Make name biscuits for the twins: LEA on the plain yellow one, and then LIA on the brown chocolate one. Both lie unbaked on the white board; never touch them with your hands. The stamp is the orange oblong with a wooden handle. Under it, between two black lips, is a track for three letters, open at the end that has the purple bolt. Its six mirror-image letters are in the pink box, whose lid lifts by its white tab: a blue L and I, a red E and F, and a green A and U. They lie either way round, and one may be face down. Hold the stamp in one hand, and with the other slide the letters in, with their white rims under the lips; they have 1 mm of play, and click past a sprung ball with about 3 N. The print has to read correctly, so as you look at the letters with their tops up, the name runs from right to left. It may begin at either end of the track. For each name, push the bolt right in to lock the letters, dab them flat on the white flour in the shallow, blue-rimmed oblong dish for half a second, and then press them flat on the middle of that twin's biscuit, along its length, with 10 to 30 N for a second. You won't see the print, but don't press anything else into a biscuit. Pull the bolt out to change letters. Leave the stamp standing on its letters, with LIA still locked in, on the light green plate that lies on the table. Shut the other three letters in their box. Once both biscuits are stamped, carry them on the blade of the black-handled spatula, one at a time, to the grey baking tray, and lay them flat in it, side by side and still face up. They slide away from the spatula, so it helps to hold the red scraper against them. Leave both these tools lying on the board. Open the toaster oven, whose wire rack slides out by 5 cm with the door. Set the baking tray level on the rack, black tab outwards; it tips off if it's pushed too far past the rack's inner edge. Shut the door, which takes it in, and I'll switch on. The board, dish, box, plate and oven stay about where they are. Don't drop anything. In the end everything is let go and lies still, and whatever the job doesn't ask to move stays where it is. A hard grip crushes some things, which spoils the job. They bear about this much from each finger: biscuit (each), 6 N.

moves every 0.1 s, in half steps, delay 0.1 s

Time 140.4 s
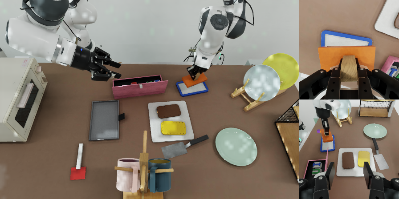C554 R476639382585552511512503401049e402583493 L564700432497600508407501462025e596584531

L510528522478532492490
L504526516486520494490
L498522508490512496490
L494522502494508498490
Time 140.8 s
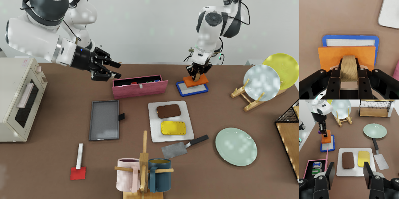C554 R476639382585552511512503401049e402583493 L566706435501600500404501474025e596586537

L490520500496506498490
L488518500
L486518498
L484520498
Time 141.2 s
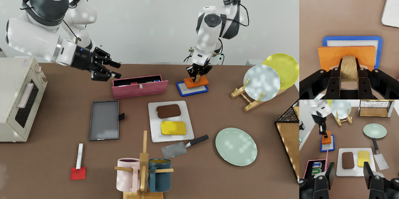C554 R476639382585552511512503401049e402583493 L567708436501600498403501475025e596586537

L482522496
L482520496
L480516496
L478514496
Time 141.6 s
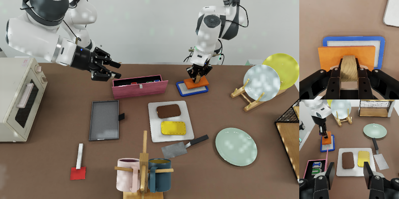C554 R476639382585552511512503401049e402583493 L568710436502600497403501475025e596586537

L478510494
L478510494
L478508494
L478508494
L480508494
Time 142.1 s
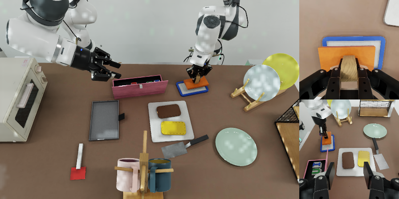C554 R476639382585552511512503401049e402583493 L568711436502600497403501476025e596585536

L482504494
L486500494
L492498496
L498496498
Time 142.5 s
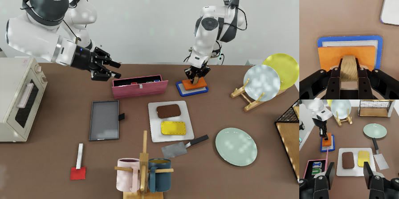C554 R476639382585552511511503401049e402583493 L565712435502600498403501477025e596585533

L502496502
L504496504
L504496504
L504496504
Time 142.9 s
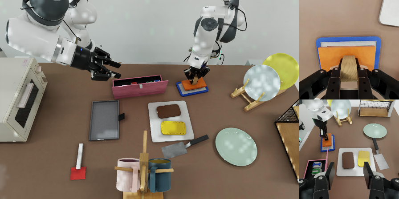C554 R476639383585552511511503401049e402583493 L565712435501600499403501476025e596584532

L504496504
L504496504
L504496504
L504496504
L506496504
L506496504
L506498504
L504498504
L504498504
L504498502
L504498502
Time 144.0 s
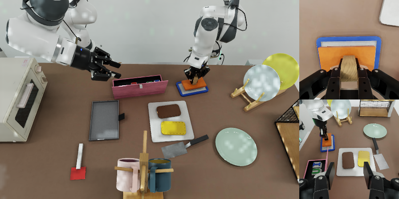C554 R476639383585552511511503401049e402583493 L565712435501600499403501476025e596584532

hold
hold
hold
hold
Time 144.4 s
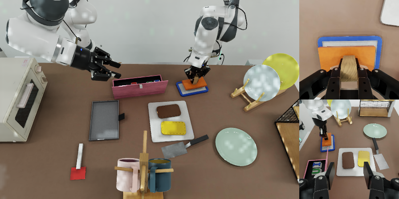C554 R476639383585552511511503401049e402583493 L565711435502600498403501476025e596585533

L498510500
L498518500
L498526498
L496530496
L494528492
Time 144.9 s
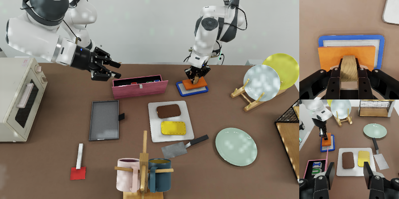C554 R476639383585552511511503401049e402583493 L566713436502600499403502476025e596585534

L492530494
L492530496
L492532500504502502490
L490534500
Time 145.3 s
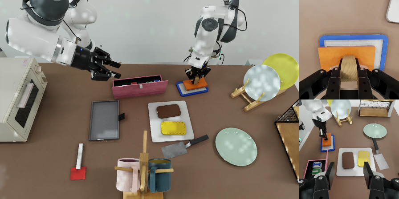C554 R476639383585552511511503401049e402583493 L567714437503600498403502476025e596585534

L490534500
L490534500
L490534500
L490534500
L490534500
L490534500
L490534500
L490534500
L490534500
L490534500
L490534500
L490534500
L490534500
L490534500
L490534500
L486506492
L482480484500502502490
L481446468
L481412452500504502490
L481420428500508502490
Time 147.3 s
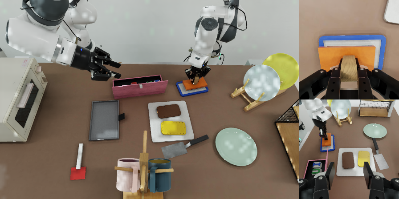C554 R476639382585552511511503401049e402583493 L566710435502600498403502476025e596585534

L483442408500510502490
L488472400502510502490
L486496392504512502490
L480514384508512502490
